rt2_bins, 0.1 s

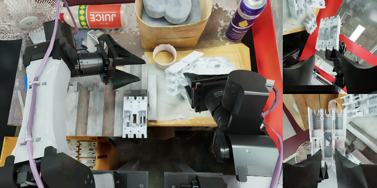R 304 -84 208, 74 14 -65, -65 -7 -75, 27. L 327 55 229, 26 -86 -44, 48 -28 83, 57. Camera 144 8 706, 23 7 -97, 1 -100 -7

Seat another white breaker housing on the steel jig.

0 127 130 131 140 123 132 255 128 128 128 129 128 128 92
